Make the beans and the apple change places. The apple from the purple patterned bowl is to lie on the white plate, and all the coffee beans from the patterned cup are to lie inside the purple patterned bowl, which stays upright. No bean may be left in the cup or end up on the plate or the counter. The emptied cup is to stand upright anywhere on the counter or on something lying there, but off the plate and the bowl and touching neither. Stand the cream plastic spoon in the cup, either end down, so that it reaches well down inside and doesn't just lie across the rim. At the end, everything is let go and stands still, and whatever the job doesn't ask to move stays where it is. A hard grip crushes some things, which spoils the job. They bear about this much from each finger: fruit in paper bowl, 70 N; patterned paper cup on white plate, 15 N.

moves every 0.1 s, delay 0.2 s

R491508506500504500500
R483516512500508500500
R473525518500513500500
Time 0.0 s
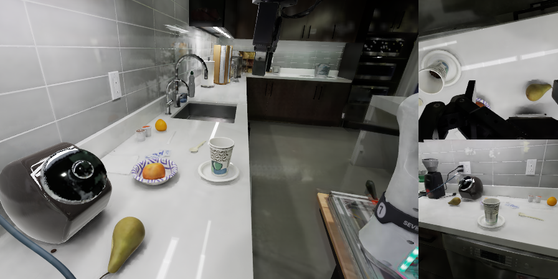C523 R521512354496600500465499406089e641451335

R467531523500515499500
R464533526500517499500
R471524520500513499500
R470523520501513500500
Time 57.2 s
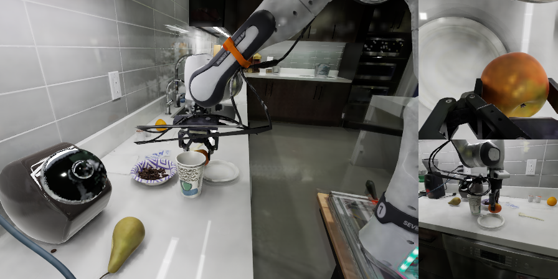C523 R490593417501600498401502514073e573462366

R489511506
R489511505
R489510505
R490507504
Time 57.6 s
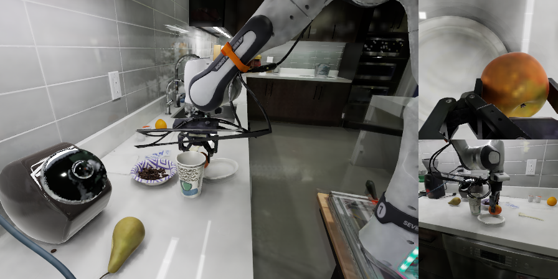C523 R490596417501600498401501514073e572464367

R490505504
R490503504
R490503504
R490503504
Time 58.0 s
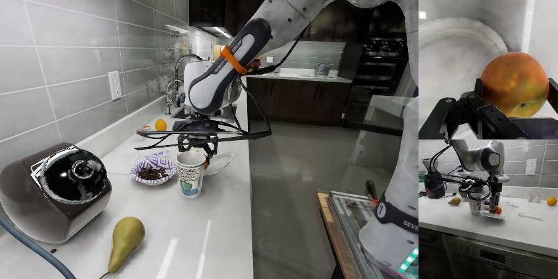C523 R490597417501600498401502514073e571464367

R490503504
R491503504
R494503504
R498502503
R500500503
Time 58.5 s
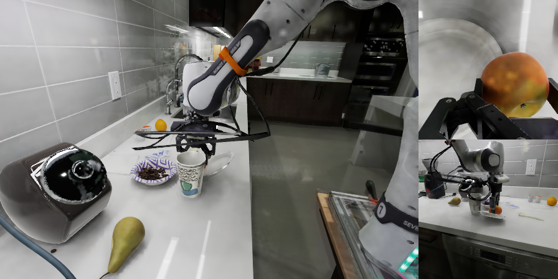C523 R487598417500600500401500514073e570465367

R502500502
R503500501
R502499500
hold
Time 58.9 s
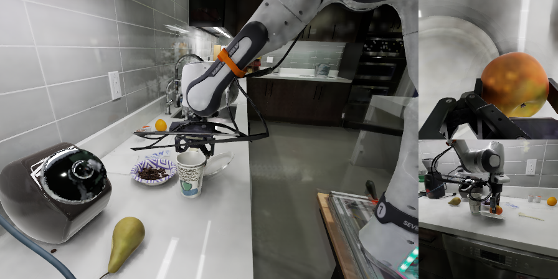C523 R487598418500600500401500515073e570465368

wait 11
R502496499
R502492499
R502489499
R502485499
R502482499
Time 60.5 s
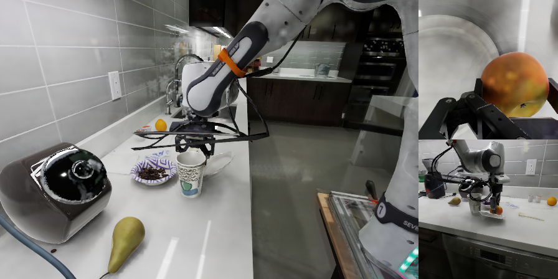C523 R487598418500600500401500515073e570465368

R503480499
R504472499
R504465499
R518466496
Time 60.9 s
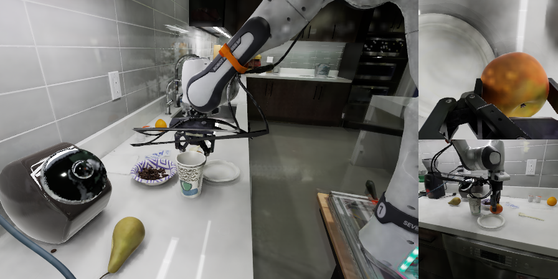C523 R486594418499600500401499515073e572463367

R531470494
R541481492
R545489490
R542494491
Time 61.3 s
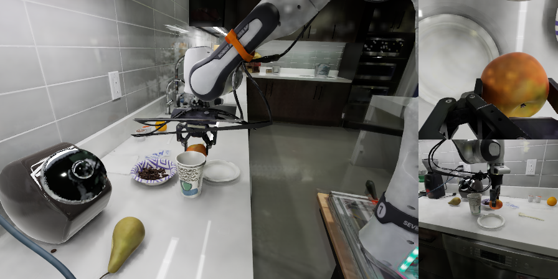C523 R491587417499600500401499515073e577460365

R535495493
R525496496
R520496497
R516496499
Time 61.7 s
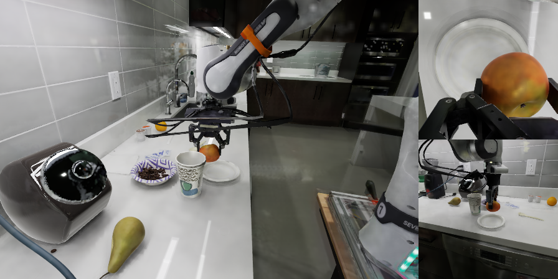C523 R501586415502600499401502516073e583456362

R514496500501499503490
R513495501501499503490
R513495501
R512495501
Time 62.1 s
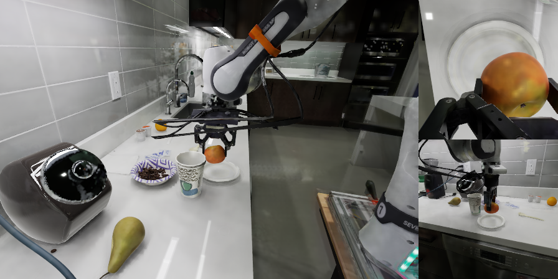C523 R505587413501600499401501516073e586454361

R511495501
R508495502
R505495503
R503496504
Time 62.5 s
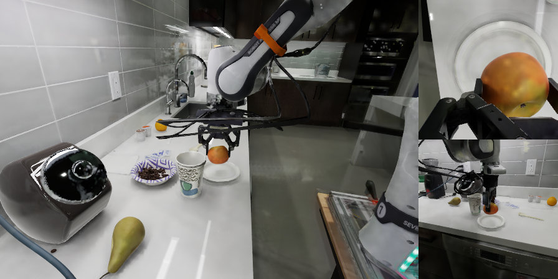C523 R508587413501600499401501516073e588454361

R502496504
R502496504
R501496504
R502496503
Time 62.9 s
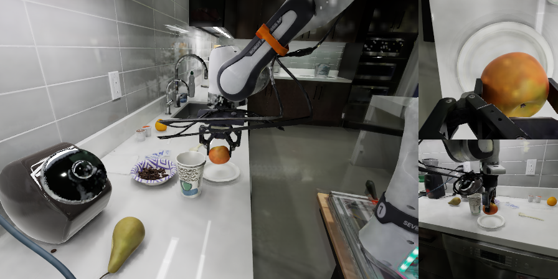C523 R508586413501600499401501516073e589453360

R501497502
hold
hold
hold
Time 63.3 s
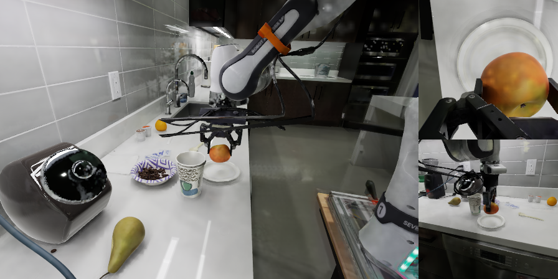C523 R508585414499600500401499515073e590453360

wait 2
R499509500
R499516500
R499523500
R499526500
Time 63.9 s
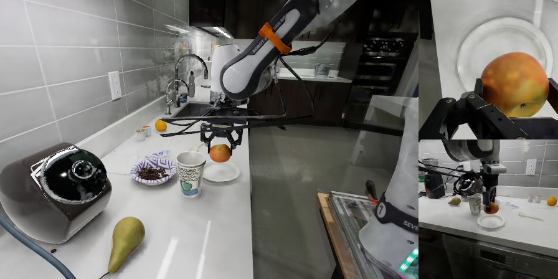C523 R509586414499600500401499515073e590453360

R498526501
R497524501
R496519501
R496516501
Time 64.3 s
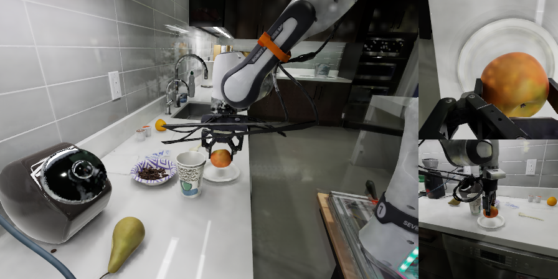C523 R510592413499600501401499514073e588454361

R496515501
R496515501
R496516500
R496514500
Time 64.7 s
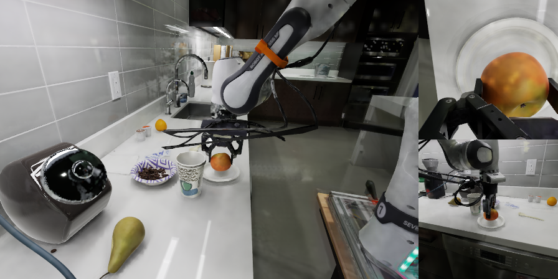C523 R510595414499600501401499514073e586455362

R496511500
R495509500
R495507500
R495506500
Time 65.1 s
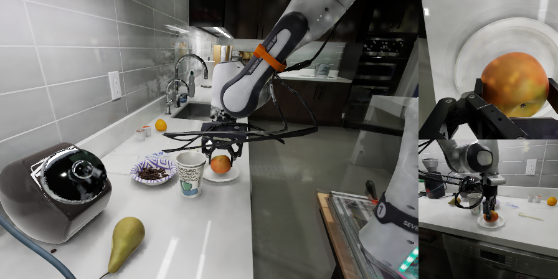C523 R510597414499600501401499514073e584456363

R495504500
R495502501
R496500501
R498499501
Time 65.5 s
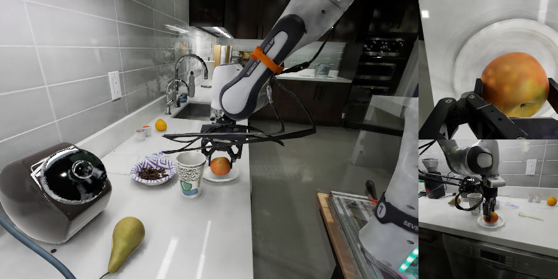C523 R509598413499600500401499515073e583456363

hold
hold
hold
hold
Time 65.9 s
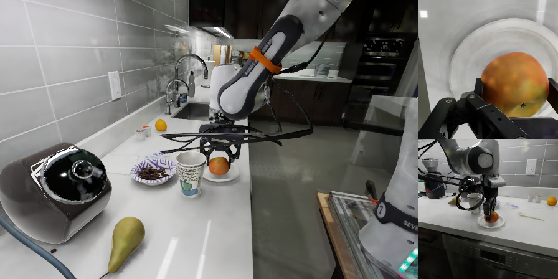C523 R508598414499600500401499515073e582457364

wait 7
R501499499499500499516
R501499499499500499516
R500499500500500500516
R500500500500500500509
hold
